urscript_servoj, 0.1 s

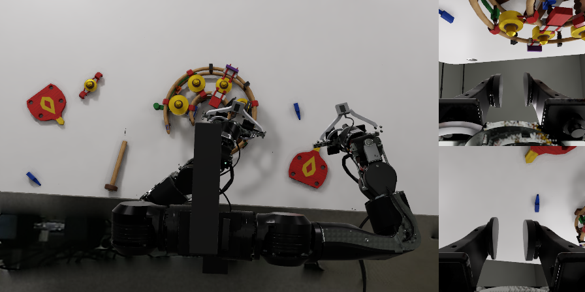R joints 7 67 -22 100 66 3 -53, 288 -307 150, 45 11 -88, -26 97 -1, 31. L joints -12 0 49 104 5 29 54, 338 -51 165, 83 -21 -51, 25 97 1, 30. Camera 10 -17 1560, 15 1 -99, 7 -100 0
servoj([0.1213, 1.1651, -0.3908, 1.7525, 1.1577, 0.0472, -0.9314]) # right
rq_move(162) # right
servoj([-0.2150, -0.0030, 0.8513, 1.8087, 0.0942, 0.5070, 0.9481]) # left
rq_move(163) # left

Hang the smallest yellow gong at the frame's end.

rq_move(159) # right
servoj([-0.2205, 0.0015, 0.8518, 1.8093, 0.0991, 0.5062, 0.9507]) # left
rq_move(158) # left
